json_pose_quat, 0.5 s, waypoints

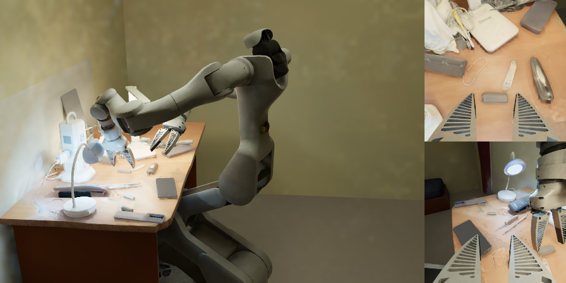R 147 41 127, 3 82 -57, 100 -4 0, 64. L 315 78 41, 10 -42 -90, -97 -24 0, 83. Base. Camera -891 1518 818, 44 -83 -34, -88 -47 0
{"right": {"position": [0.147, 0.041, 0.127], "rotation": [0.320, -0.641, -0.614, -0.332], "gripper": 0.064}, "left": {"position": [0.315, 0.078, 0.041], "rotation": [0.136, 0.767, -0.603, 0.173], "gripper": 0.083}, "base": [0.000, 0.000, 0.000]}

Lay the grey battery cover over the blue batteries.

{"right": {"position": [0.148, 0.040, 0.126], "rotation": [0.319, -0.644, -0.611, -0.332], "gripper": 0.066}, "left": {"position": [0.315, 0.075, 0.023], "rotation": [0.136, 0.768, -0.602, 0.173]}}
